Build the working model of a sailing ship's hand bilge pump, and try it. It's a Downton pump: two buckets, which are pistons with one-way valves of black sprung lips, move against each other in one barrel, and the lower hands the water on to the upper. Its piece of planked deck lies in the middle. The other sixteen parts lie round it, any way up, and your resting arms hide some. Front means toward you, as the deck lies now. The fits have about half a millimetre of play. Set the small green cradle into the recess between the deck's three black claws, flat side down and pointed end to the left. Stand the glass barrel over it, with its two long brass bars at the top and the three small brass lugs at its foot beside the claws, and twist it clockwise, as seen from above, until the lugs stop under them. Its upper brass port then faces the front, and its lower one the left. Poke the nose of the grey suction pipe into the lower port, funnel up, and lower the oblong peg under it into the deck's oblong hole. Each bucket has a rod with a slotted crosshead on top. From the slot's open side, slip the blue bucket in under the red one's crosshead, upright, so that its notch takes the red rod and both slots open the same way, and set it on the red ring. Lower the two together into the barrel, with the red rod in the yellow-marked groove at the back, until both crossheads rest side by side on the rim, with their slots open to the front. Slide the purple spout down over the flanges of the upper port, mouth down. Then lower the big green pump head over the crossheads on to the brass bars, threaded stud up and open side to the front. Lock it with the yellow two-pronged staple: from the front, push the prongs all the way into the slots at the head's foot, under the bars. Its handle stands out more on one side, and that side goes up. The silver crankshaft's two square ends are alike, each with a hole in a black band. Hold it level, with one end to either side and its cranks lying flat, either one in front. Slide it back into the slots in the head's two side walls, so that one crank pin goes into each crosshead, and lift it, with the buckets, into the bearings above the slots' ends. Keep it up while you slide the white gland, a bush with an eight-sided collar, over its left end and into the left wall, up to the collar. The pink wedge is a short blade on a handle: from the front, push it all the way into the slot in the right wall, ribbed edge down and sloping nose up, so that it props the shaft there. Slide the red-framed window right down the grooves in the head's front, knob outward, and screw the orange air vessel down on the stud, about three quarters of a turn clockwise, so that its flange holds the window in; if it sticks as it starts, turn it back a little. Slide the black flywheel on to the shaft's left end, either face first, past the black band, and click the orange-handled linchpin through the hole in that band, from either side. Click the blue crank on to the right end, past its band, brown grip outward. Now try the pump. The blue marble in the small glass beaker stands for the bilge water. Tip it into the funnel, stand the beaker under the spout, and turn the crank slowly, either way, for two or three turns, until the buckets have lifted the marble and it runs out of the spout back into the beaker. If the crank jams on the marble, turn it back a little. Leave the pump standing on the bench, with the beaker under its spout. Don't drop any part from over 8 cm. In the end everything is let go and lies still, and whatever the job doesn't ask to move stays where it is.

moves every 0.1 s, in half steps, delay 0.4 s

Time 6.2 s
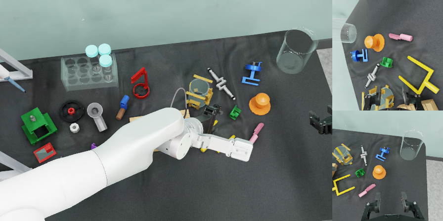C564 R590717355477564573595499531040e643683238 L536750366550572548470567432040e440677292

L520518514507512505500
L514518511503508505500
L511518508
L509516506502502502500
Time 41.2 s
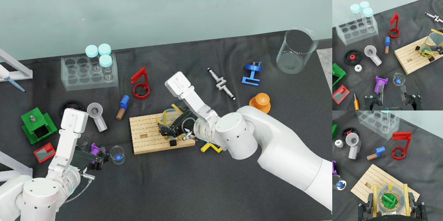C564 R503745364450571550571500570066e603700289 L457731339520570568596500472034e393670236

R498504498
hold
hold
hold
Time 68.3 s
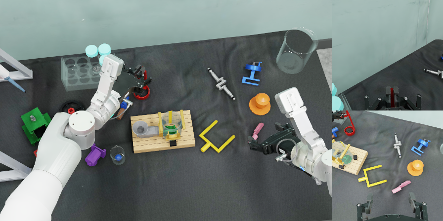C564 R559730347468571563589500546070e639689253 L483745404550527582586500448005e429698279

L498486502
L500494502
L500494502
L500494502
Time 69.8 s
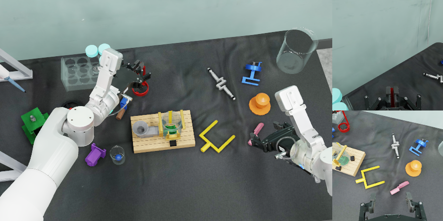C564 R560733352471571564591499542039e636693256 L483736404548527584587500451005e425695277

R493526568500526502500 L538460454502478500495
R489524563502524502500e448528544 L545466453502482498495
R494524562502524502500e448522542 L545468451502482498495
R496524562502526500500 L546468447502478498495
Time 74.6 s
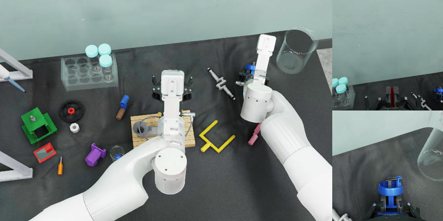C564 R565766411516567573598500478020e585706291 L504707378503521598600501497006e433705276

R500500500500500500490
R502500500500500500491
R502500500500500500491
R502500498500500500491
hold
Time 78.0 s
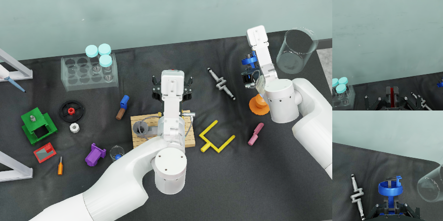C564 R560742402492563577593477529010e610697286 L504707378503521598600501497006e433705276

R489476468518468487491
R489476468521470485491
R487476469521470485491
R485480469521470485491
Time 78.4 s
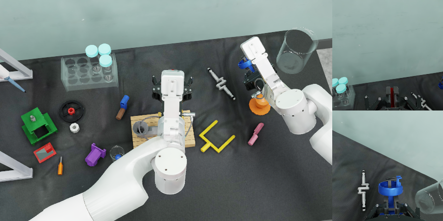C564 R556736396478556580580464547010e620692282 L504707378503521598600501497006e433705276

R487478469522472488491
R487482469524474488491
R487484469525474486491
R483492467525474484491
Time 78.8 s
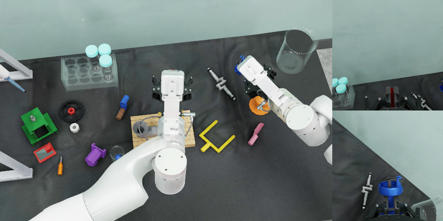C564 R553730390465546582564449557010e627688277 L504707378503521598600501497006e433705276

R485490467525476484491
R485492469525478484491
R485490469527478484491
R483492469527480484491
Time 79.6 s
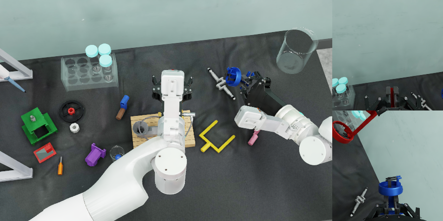C564 R545721379443523579530417546010e634683270 L504707378503521598600501497006e433705276

R480494472528482480491
R480490474530482481491
R480490474530484481491
R482492475528484480491
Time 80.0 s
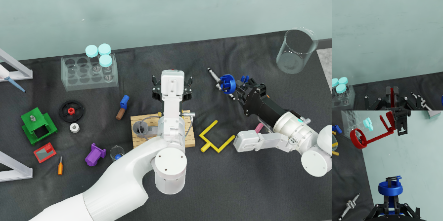C564 R541719373435515574513406531010e635682269 L504707378503521598600501497006e433705276

R480492474528484480491
R480492476528484478491
R478494476526484476491
R477492478526484476491e500502498
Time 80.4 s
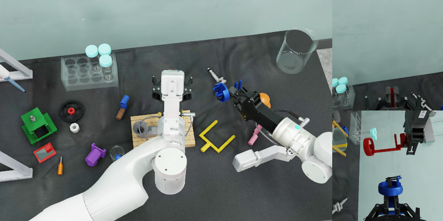C564 R537717368427510568496401510010e635681269 L504707378503521598600501497006e433705276

R477494478526484478491e500502498
R477498478526484478491
R476500476524484476491
R484496487515490486491
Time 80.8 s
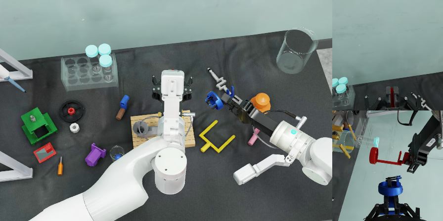C564 R532715363421509561479403488010e636680269 L504707378503521598600501497006e433705276

R486498489512490488491
R484500487515490484491
R484498487515490486491
R489498492509492493491
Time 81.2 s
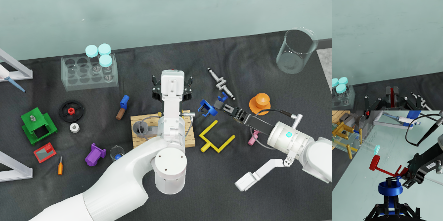C564 R528715359417512555468410471010e636680269 L504707378503521598600501497006e433705276

R489500494507492493491
R489502494510492490491
R487500492512492488491
R486500489512490488491
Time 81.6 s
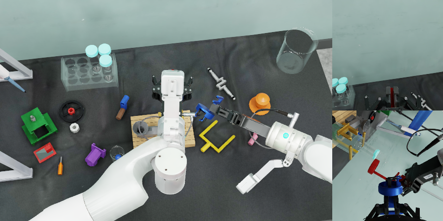C564 R526714357415514550463416461010e635679270 L504707378503521598600501497006e433705276

R487500492507494493491
R494500497
hold
hold
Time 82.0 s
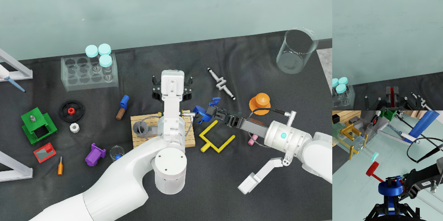C564 R524715355413518547459423452010e635678271 L504707378503521598600501497006e433705276

hold
R489504492510490490491
R478504486520482479491
R472500487524478478491
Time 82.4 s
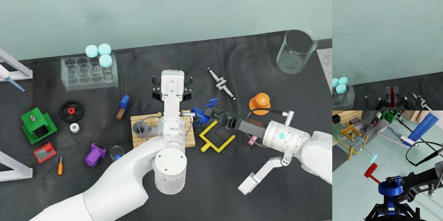C564 R523714355413518546458423451010e635678272 L504707378503521598600501497006e433705276

R471498489526478480491
R473502489525476482491
R473504491525476482491
R474504496525476482491
R474504496527476484491
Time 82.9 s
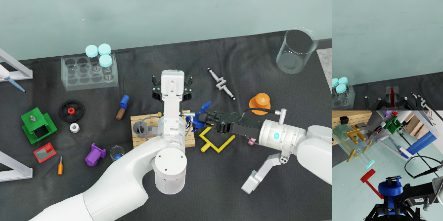C564 R519716352410525537456440433010e633677274 L504707378503521598600501497006e433705276

R476504500528476489491
R475506502528474491491
R477508506528476493491
R478508510529476495491
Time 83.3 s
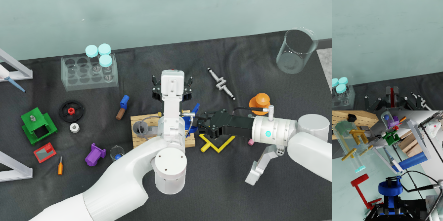C564 R514717350408530526463460416010e630677279 L504707378503521598600501497006e433705276

R481508515531476499491
R483506519532478501491
R487506526532480501491
R489504531532480503491
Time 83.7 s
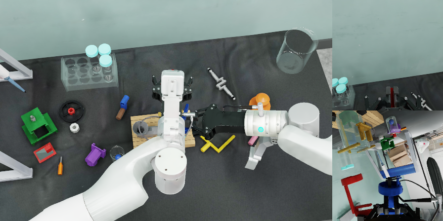C564 R509719350406531515478481404010e625677285 L504707378503521598600501497006e433705276

R495500540522488502491
R497498540510494500491
R500494536
R498494526
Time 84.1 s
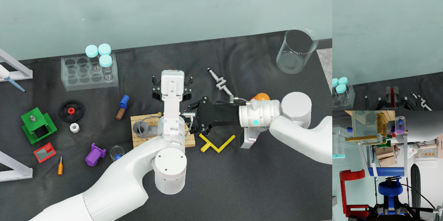C564 R507719354404527507494504400010e618678290 L504707378503521598600501497006e433705276

R499496520
R499494518
R501494518
R499494518
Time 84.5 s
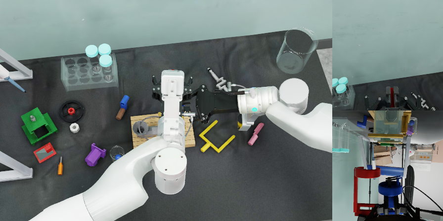C564 R507719361404527506496509400010e613679294 L504707378503521598600501497006e433705276

R499496516
R499494516
R500494514
R498496510
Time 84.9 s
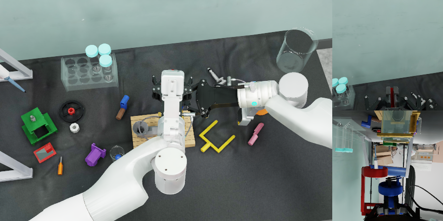C564 R507719364404527506496508400010e611679295 L504707378503521598600501497006e433705276

R497496504
hold
hold
hold
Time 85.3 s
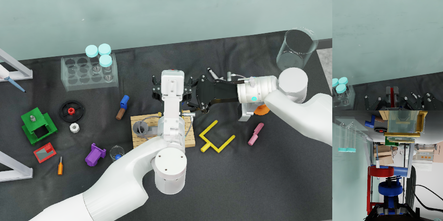C564 R507718367404527506496509400010e609679296 L504707378503521598600501497006e433705276

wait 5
R501502504504500501491
R501504506508502499491
R502506511
R504506513
R502504511
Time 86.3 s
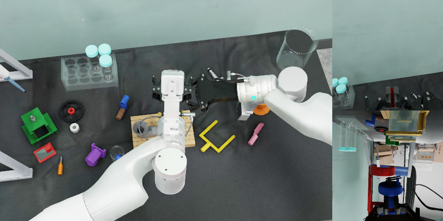C564 R506718367404526506496510401010e608679297 L504707378503521598600501497006e433705276

R501502508
R501502506
R503500509
R501500506
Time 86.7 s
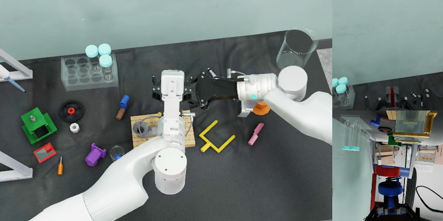C564 R507718369404527508496512401010e608679297 L504707378503521598600501497006e433705276

R501500504
hold
hold
hold
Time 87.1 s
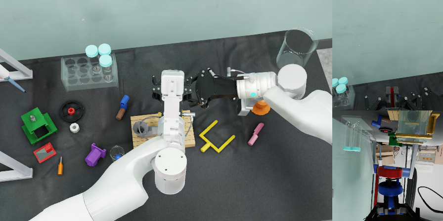C564 R507719370404527507496512401010e607679297 L504707378503521598600501497006e433705276

R502500502500498500491
R502502502500494500491
R500504502
R500506502
R500506500
R500510498
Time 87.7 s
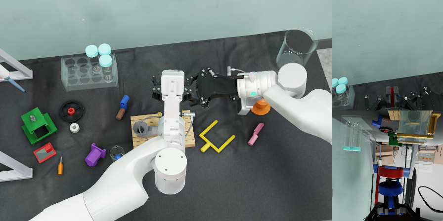C564 R507719370404526505498512401010e606679298 L504707378503521598600501497006e433705276

R498512498
R498512498
R500510498
R501508496
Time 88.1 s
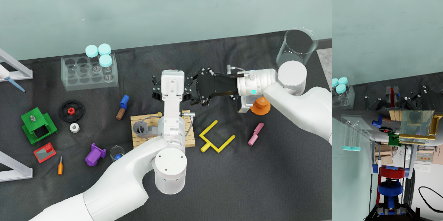C564 R507719371404526505498513401010e604680299 L504707378503521598600501497006e433705276

R501506496
R500506498
R500506498
R500506498
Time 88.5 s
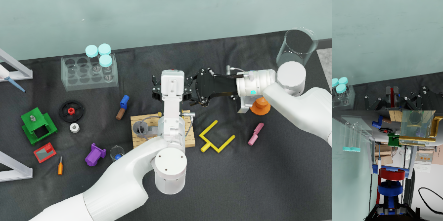C564 R507720371404526505498513401010e604680299 L504707378503521598600501497006e433705276

hold
hold
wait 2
R500502502492498501491
R501506504484496501491
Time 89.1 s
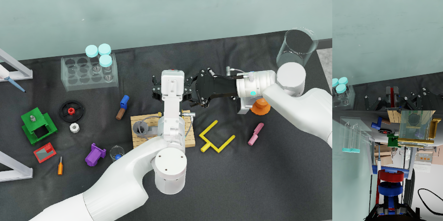C564 R507720371404527505498512401010e603680299 L504707378503521598600501497006e433705276

R501508508484498501491
R499510506488498500491
R499510504
R500512502
R502510500
R502508500
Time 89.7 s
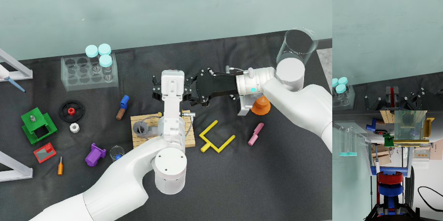C564 R507721371403526500501502400010e599681300 L504707378503521598600501497005e433705276

R502506500
R500504500
hold
hold
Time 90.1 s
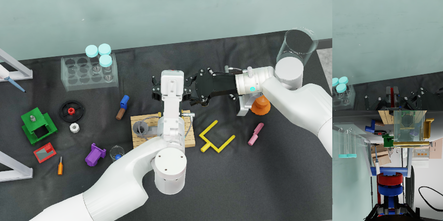C564 R507722372403526500501501400010e598682301 L504708378503521598600501497005e433705276

hold
hold
R500504500500502502491
R500506500502504502491
R500504500
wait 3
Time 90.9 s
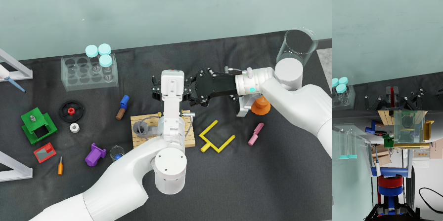C564 R507723372403525501500502400010e598682300 L504707378503521598600501497005e433705276

hold
hold
R502502500500500500514
R502502500500500500508
R502502500500500500506
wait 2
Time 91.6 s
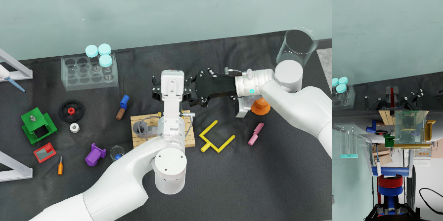C564 R507723372403525501499502400011e598682300 L504707378503521598600501497005e433705276

hold
R520494501 L494508485500494500495
R539488498 L489518468500488500495
R553484501494504499500 L490538454498482498495
R550478502490506498500 L490556450494478497495e534556465
R540478501482510497500 L500564465494488499495e531554463
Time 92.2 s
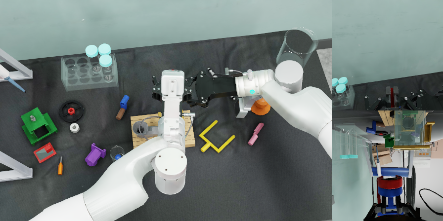C564 R508723371403525501500502400018e600682300 L503707377501521598600501499005e434706275

R535480500472516497500 L503564484494496497495
R527482496468518497500 L496542497
R525484496468518497500 L498522498
R521484495470518497500 L500510498e514524478
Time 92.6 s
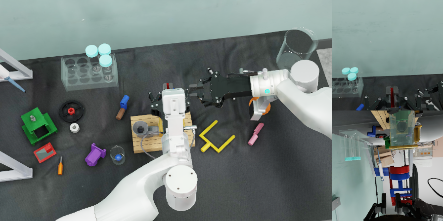C564 R518722371404528503495493400018e606680297 L502713369490520597599499510005e437712272

R521484495470518497500 L498510498e517530472
R519484495470518499500 L497516495
R517484495470520499500 L498512498
R515486494470520499500 L498506500
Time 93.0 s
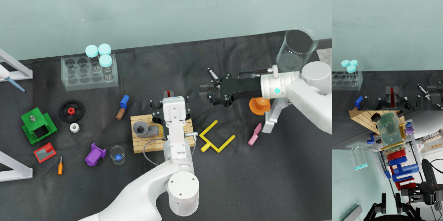C564 R523722370406533509480469407018e614678294 L502717369489520597599499511005e439716269

R515486494471520501500 Le518524477
R515486494471520501500 L498504500e523528471
R514490492471522501500 L498508498
R512492492471522501500
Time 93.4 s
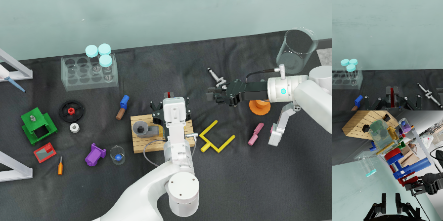C564 R527722369408538514467448421018e619676290 L502718368489522597599498511005e441719266

R512494490469522501500
R512494492471522501500 Le522522477
R512492492471522503500 Le525524474
R512494490471522503500 L500508498
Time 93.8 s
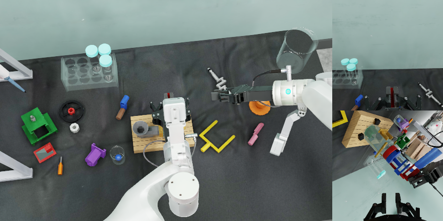C564 R530722368411542520455433441018e624675286 L502719368489522597599499511005e444721264

R512494492473524504500
R510494491473524504500
R510496491473524504500 Le519516481
R512496492473524505500 Le522518479
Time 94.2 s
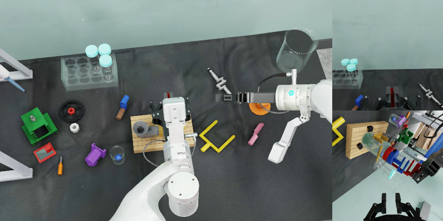C564 R533722366415546525448422466018e627675283 L502719368489522597599499512005e446724261

R512496492473526505500 L500506498
R512498492473526505500
R510496490475526506500
R510496491475526506500
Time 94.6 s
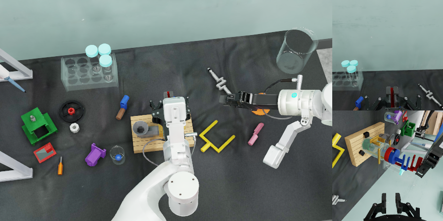C564 R535722365419550530446416493018e630674279 L502719369489522597599499511005e447725260

R510498490475526506500 Le515512484
R510498490475528506500 Le515512484
R510498490474528508500
R508498489476526508500
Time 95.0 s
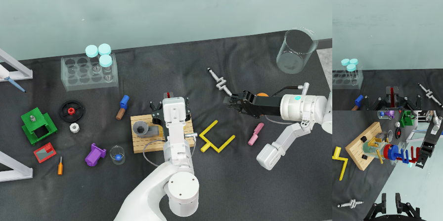C564 R538723363423553535451416521018e633673276 L501719369489522597599499512005e448726259

R510498491476528508500
R508498489476528508500
R508496489478528508500
R510496490478528510500
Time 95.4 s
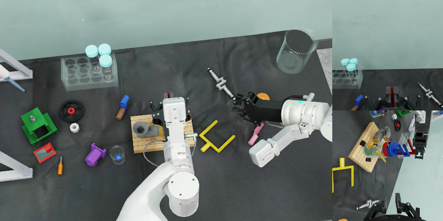C564 R540724361428557540462420546018e635672273 L502719369489522597599499512005e450727257

R510498490478530510500 Le510506491
R510500490478530510500 Le510506491
R508498489480528511500
R510496491480530511500
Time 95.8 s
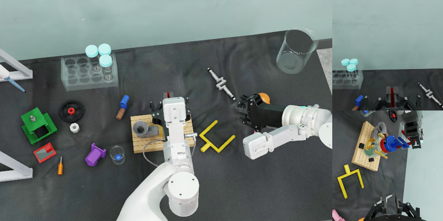C564 R542725360433560544478428566018e637672270 L501719369489522597599499512005e450727257

R510496490480530511500
R508496489482528511500
R508498491484528511500
R505498495490520509500
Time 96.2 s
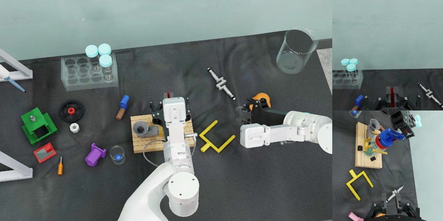C564 R545726358440563548500439579018e638672268 L501719369489522597599499512005e451728256

R505498493490518509500
R510498491486524510500
R507496493489518506500
R501494496497508504500
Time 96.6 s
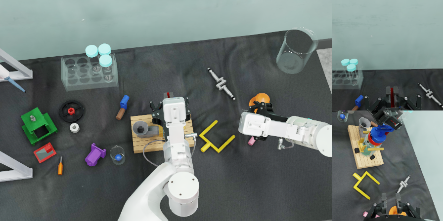C564 R547727356444565552519449584018e639672266 L501719369489522597599499512005e451728256

R498494502e501510496
R498496500
R496498497
R496496499
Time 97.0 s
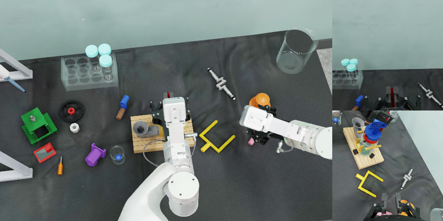C564 R548727355448566554531456584018e639673265 L501719369489522597599499512005e451728256

R498492502
R498494502
hold
hold
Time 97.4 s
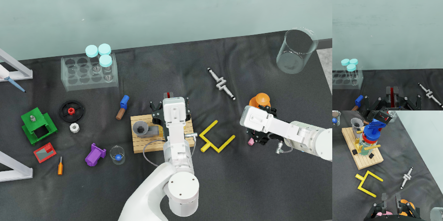C564 R548727355448566554532456584018e639673264 L501719369489522597599499512005e451728256

hold
hold
R505504495491512505500
R512506492484526509500
